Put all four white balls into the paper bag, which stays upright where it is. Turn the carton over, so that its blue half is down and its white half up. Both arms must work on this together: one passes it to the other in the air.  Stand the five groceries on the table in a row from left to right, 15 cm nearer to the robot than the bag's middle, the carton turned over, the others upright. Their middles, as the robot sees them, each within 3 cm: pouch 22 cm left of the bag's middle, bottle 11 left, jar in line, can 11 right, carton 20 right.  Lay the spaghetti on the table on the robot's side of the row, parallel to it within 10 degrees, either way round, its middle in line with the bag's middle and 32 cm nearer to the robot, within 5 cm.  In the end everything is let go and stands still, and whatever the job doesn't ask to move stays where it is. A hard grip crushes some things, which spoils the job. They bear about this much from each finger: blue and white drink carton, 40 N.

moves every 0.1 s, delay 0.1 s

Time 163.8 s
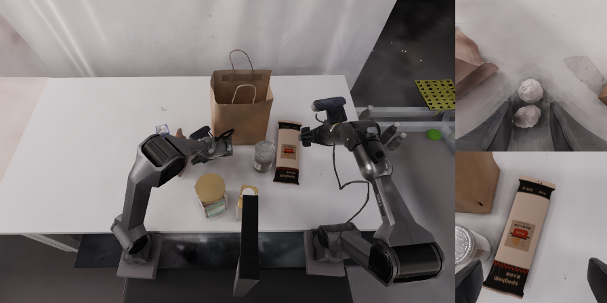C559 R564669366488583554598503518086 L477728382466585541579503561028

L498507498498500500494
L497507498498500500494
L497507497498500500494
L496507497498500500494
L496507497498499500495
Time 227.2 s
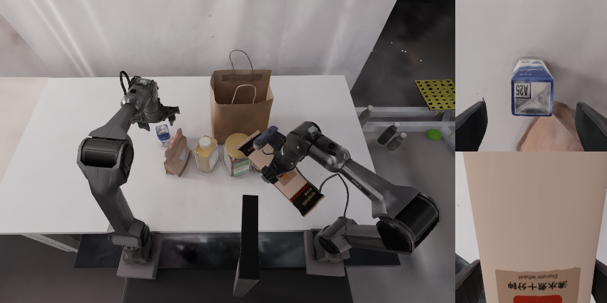C559 R532686342487599508572504570084 L440697390497599517596499528070

R471493475502485501490
R470495474502484500490
R473495479502486500490
R473503480499485498490
R472510480497484496490
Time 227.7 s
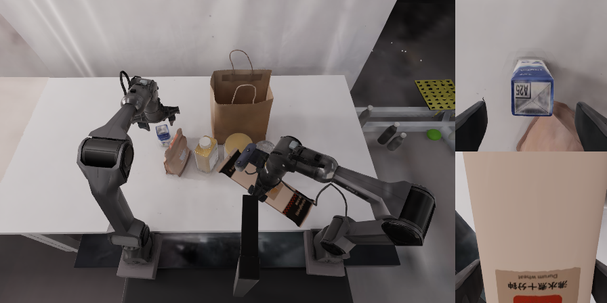C559 R521687331488599505555503584084 L440697390497599517596499528070

R477508484497487497490
R476513486497486497490
R473517488497484496490
R476513491497486498490
R476517496499484501490
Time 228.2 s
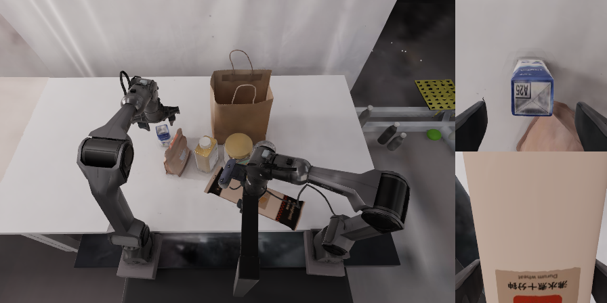C559 R513696324498600498539503592084 L440697390497599517596499528070

R476522501500483503490
R477521502500484503490
R480526504500485503490
R482529506500485502490
R484528507500486503490
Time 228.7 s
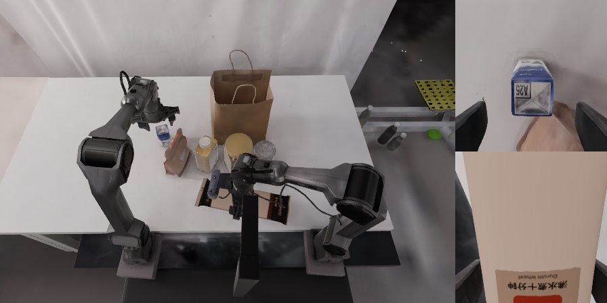C559 R506707325500600496520504598084 L440697390497599517596499528070

R487527508500489503490
R490523508500492503490
R492520507500494503490
R493512505500496503490
R494509503500497503490
